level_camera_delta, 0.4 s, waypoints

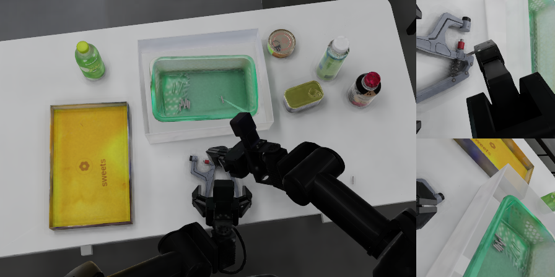R 13 1309 328, -71 65 28, 61 36 70, 3. L 35 1346 254, 1 64 77, 100 0 -1, 105. Camera 1368, 0 96 27, 100 0 0

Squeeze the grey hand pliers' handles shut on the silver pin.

R480502506500505507497 L502502504500500500501
